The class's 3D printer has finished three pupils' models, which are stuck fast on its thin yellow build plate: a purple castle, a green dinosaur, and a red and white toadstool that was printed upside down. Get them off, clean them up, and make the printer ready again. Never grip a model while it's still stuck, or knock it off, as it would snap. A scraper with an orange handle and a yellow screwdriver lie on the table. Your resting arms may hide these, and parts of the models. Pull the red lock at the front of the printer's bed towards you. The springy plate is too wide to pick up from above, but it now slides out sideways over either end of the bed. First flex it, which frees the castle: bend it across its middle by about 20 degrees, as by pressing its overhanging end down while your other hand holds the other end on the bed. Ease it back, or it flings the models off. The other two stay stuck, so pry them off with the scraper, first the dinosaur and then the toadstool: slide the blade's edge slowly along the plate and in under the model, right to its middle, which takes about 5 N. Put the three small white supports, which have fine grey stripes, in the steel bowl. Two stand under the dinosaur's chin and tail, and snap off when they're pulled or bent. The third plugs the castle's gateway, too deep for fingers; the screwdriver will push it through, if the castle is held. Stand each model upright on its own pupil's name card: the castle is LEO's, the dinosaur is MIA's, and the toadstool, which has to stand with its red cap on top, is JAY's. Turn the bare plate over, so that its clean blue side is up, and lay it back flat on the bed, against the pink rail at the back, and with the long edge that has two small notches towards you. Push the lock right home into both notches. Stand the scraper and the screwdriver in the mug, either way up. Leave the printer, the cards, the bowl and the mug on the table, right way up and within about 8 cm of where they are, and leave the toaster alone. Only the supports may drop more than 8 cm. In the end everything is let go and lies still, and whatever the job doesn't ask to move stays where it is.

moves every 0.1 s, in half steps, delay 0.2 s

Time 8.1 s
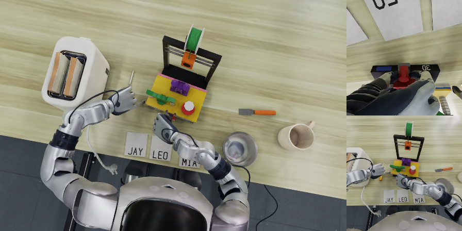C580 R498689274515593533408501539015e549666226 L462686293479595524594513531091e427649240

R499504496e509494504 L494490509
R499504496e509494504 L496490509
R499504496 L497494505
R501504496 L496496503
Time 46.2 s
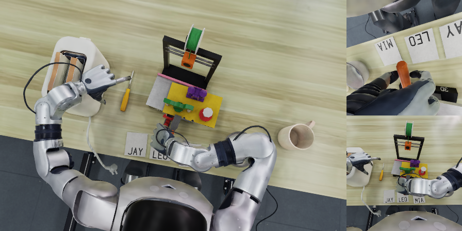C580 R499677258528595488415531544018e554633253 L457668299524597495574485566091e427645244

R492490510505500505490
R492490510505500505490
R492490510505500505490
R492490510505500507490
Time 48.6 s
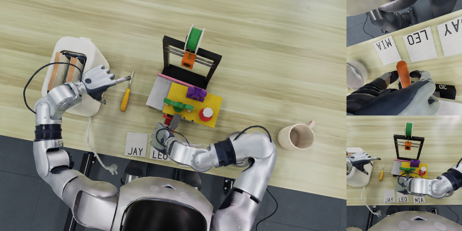C580 R499676259526596489415528545018e554633253 L457668299524597495574485566091e427645244

R495494505
R495494505
R495494505
R494496503
R495494505
R497496505
R497496505
R497496505
R496496503
R496496503
R492512503500498502490
R491528504498496502490
R493532505
R497526505
R499512506
R501506508
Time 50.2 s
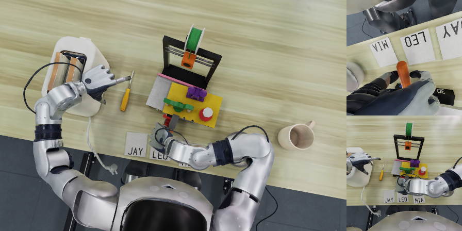C580 R498680259526596488414528543018e553635253 L457668299524597495574485566091e427645244

R504502509
R504502511
R504500511
R502498514
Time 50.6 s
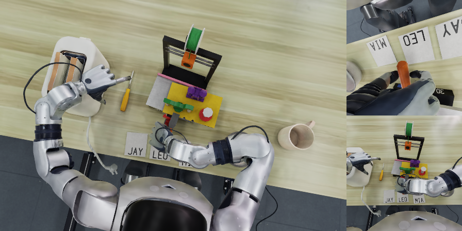C580 R498682260526596489414528542018e554635253 L457668299524597495574485566091e427645244

R502496514
R502496514
R502496514
R503496516
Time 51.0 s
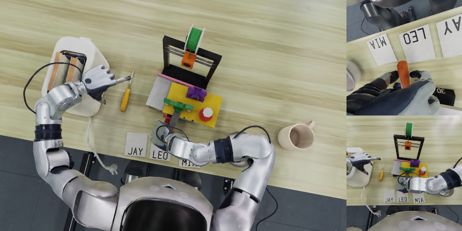C580 R499682261526596488414529542017e554635252 L457668299524597495574485566091e427645244

R503496518
R506496519
R506496521
R508496521
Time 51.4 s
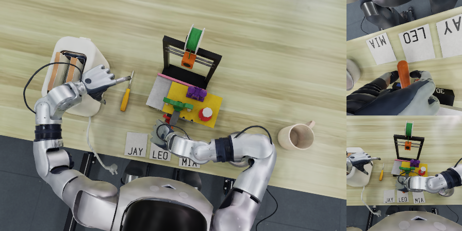C580 R499682262525596488413528541017e555634252 L457668299524597495574485566091e427645244

R508496523502506500490
R509496525502506500490
R508494523504508499490
R508494523506508499490
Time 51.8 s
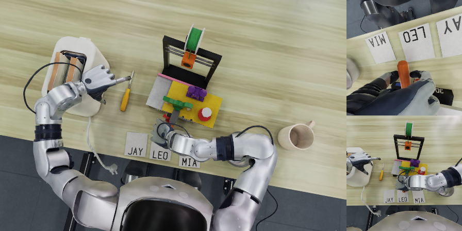C580 R499682262525596487412528539017e555634252 L457668299524597495574485566091e427645244

R505492517506506501490
R500492512
R498492511
R498492511
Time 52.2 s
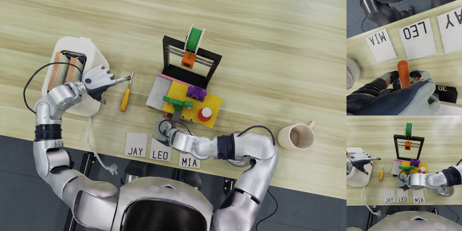C580 R500682264526596487414529542017e555634252 L457668299524597495574485566091e427645244

R498492511
R497492509
R497492509
R497492509
R497492509
R497492509
R497494509
R497496505
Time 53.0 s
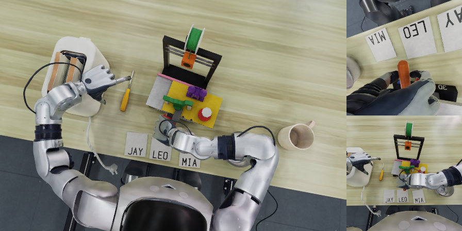C580 R500682265526596488414528543017e555634252 L457668299524597495574485566091e427645244

hold
hold
hold
hold
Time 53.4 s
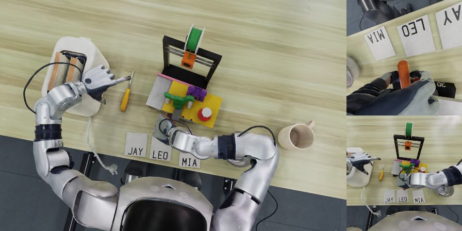C580 R500681265525596489414527543017e555633252 L457668299524597495574485566091e427645244

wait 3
R497500494
R494500489
R493500485
R493500485
R495502483
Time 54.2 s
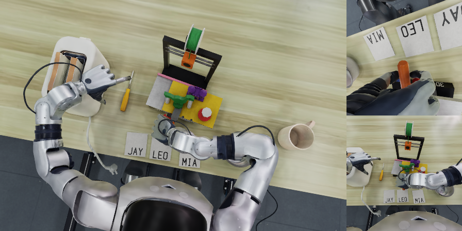C580 R499681265524596490414526543017e555634252 L457668299524597495574485566091e427645244

R496504480
R496502480
R494500479
R517492471496500499490
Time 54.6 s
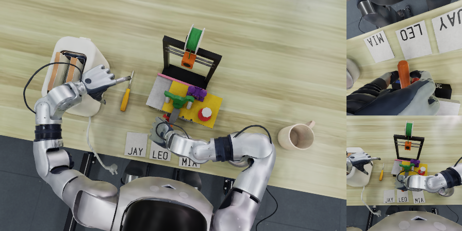C580 R498680263524596490414526544017e554634253 L457668299524597495574485566091e427645244

R542484464494500499490
R564486460492500501490
R564492458491498504490
R558498461491496504490
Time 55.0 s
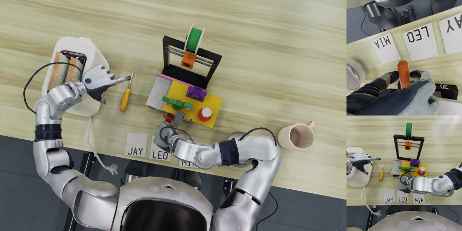C580 R502678260525596489415527545017e558633250 L457668299524597495574485566091e427645244

R547500465492494503490
R526502473492494501490
R520508476492496501490e521506470
R520514478492498501490e519510470
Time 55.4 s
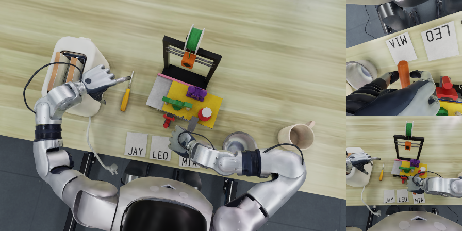C580 R514677255524596487414527544017e569629241 L457668299524597495574485566091e427645244

R526512485
R519508491
R516510487
R514512487494498501490
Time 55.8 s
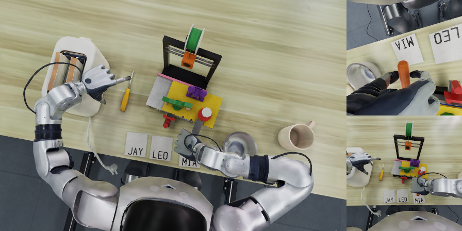C580 R517678254523596485414527543017e572629237 L457668299524597495574485566091e427645244

R510516488494498499490
R508522488494500499490
R506524491493502497490
R506520491493502497490
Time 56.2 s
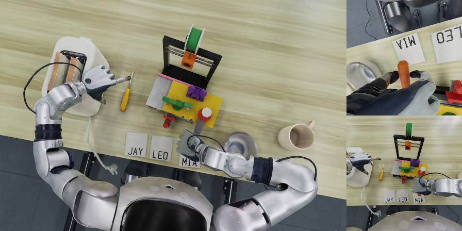C580 R518679253522597486413526542017e573628235 L457668299524597495574485566091e427645244

R508514490493502497490
R508512488493502497490
R506512489493502497490
R506512489493502497490
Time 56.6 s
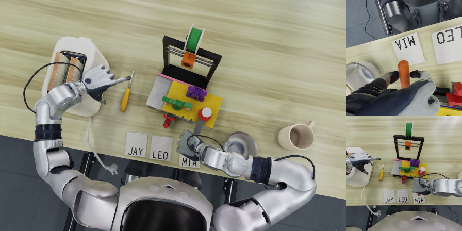C580 R518680254522597486413526542017e573629235 L457668299524597495574485566091e427645244

R506510489493502497490
R506510489493502497490
R506510489493502497490
R506510489494502499490
R506510489494502499490
R506510489493502497490
R506510489493502497490
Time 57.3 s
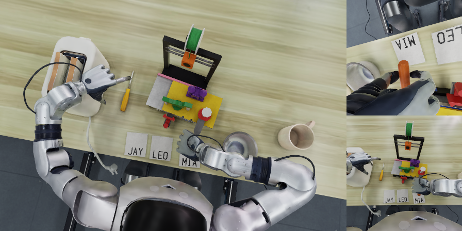C580 R518680254522597486413526541017e573629235 L457668299524597495574485566091e427645244

R506510489493502497490
R505506485492502499490
R502500479490500500490
R502496475490498502490
R499494474488496502490
R499496482489498504490
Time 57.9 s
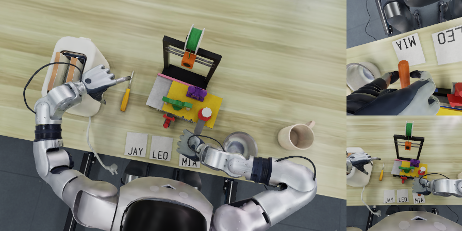C580 R518680252522596484413526541017e573628235 L457668299524597495574485566091e427645244

R497498484487498504490
R500502490485500505490
R503504493485502505490
R506504499486502502490
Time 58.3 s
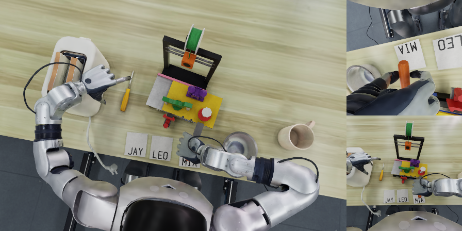C580 R518678251520596480411526538017e573627234 L457668299524597495574485566091e427645244

R507504503486502502490
R505508503490500502490
R504510501492500501490
R502514500494500501490
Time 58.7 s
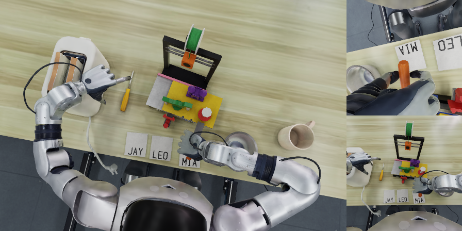C580 R519679252518595475411527537017e573626235 L457668299524597495574485566091e427645244

R504516497494502501490
R503514493494502501490
R504512491
R503508491
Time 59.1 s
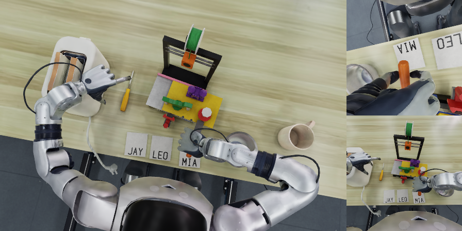C580 R519680253517595474411526537017e573627235 L457668299524597495574485566091e427645244

R502508489
R502508489
R502508489
R502506489
R502506489
R502506489
R502506489
R502506489
R503506491
R503504491
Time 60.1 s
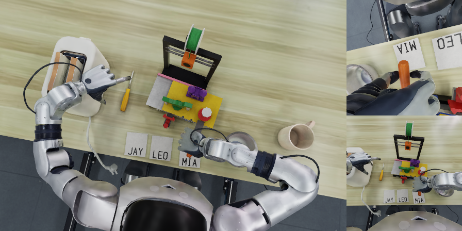C580 R519680253517595474411526537017e573627235 L457668299524597495574485566091e427645244

R503504493
R503504493
R501504494
R501504494
R501504494
R501504494
R501504494
R501504494
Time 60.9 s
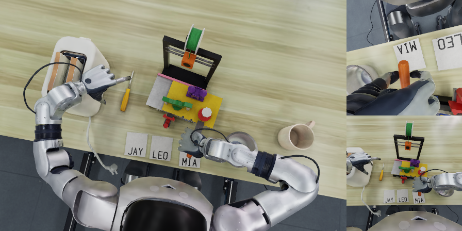C580 R519680253516595474411526537017e573627235 L457668299524597495574485566091e427645244

R501504494
R501504494
R501506496
R501508496
R504506499
R505504503
R505504505
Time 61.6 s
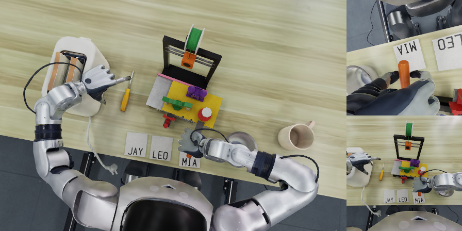C580 R519681253516595473411526537017e573627235 L457668299524597495574485566091e427645244

R506502509
R504500511
R504500513
R505498515
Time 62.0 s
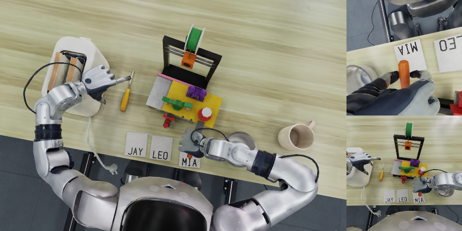C580 R520682253517594472410527535017e573627235 L457668299524597495574485566091e427645244

R505498515
R505498517
R504498520
R506496523
